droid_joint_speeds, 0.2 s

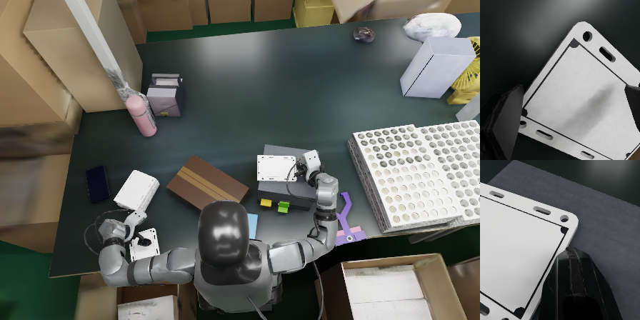R joints -27 -44 -20 -7 22 67 43, 354 -249 153, 74 36 -57, 37 -93 -10, 0. L joints 10 85 -4 15 -29 26 -62, 150 354 21, 5 -30 -95, -59 -78 21, 80. Camera -131 -30 1120, 47 0 -88, -5 -100 -2

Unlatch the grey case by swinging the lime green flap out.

[-0.03, 0.06, 0.01, -0.10, 0.00, 0.09, -0.08, 1.00, 0.30, 0.05, 0.17, -0.12, -0.11, -0.04, 0.09, 0.00]
